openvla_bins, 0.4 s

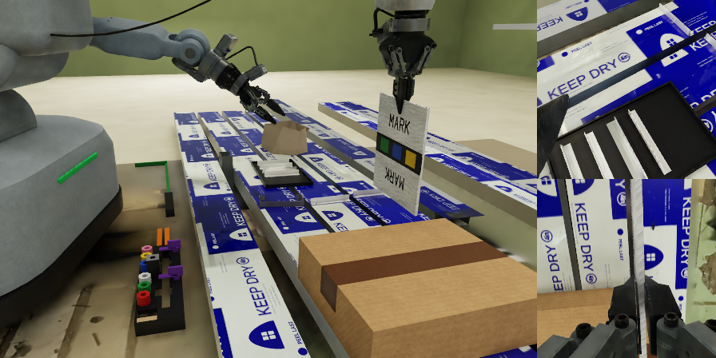R 234 -124 726, 3 93 36, 97 -12 23, 5. L 32 -155 1072, 78 62 2, -25 34 -91, 101. Camera 448, 0 -94 -34

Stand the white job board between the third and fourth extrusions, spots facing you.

130 141 133 127 128 127 0 128 128 128 128 128 128 255
